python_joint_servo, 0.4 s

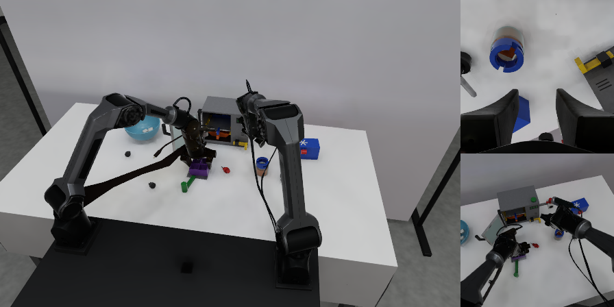R joints 19 123 -90 -19 48 71, 454 -156 137, 35 -12 -93, 59 80 11, 38. L joints -35 135 -90 7 39 -39, 401 49 34, 18 -8 -98, 1 100 -8, 69. Camera -498 -229 888, 75 13 -65, 18 -98 0
right.servo_j([0.328, 2.153, -1.562, -0.327, 0.835, 1.237])
right.gripper.move(0.038)
left.servo_j([-0.607, 2.349, -1.565, 0.118, 0.676, -0.673])
left.gripper.move(0.069)

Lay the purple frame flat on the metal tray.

right.gripper.move(0.039)
left.servo_j([-0.635, 2.384, -1.617, 0.192, 0.757, -0.733])
left.gripper.move(0.063)
